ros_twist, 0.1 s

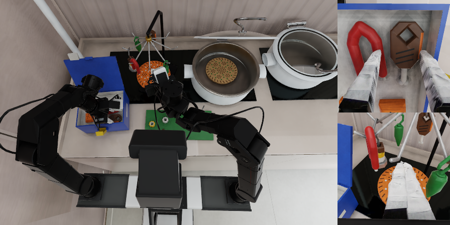R 398 48 282, 89 44 -11, 45 -89 1, 0. L 281 239 110, 7 -26 -96, -99 -11 -4, 48. Camera 9 -31 844, 37 2 -93, 3 -100 -1

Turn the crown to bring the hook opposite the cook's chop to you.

right_twist: {linear: {x: -0.003, y: 0.072, z: 0.000}, angular: {x: 0.01, y: 0.00, z: -0.25}}
right_gripper: {position: 0.000}
left_twist: {linear: {x: 0.000, y: -0.003, z: 0.000}, angular: {x: -0.03, y: 0.00, z: 0.00}}
left_gripper: {position: 0.048}
